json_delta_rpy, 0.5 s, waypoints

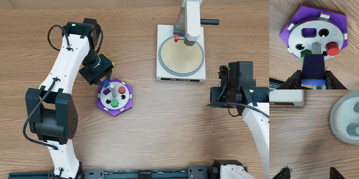R 263 -265 124, 31 -4 -95, -6 -100 2, 41. L 334 141 126, -22 -25 -94, 63 -77 5, 25. Camera 26 45 903, 33 -1 -94, -3 -100 1

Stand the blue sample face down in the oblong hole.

{"right": {"position": {"x": -0.3, "y": 0.1, "z": -0.2}, "rotation": {"roll": 0.0, "pitch": 0.0, "yaw": -0.1}}, "left": {"position": {"x": -3.4, "y": 4.3, "z": -50.5}, "rotation": {"roll": 1.6, "pitch": 2.9, "yaw": -0.6}, "grip": 0.00}}
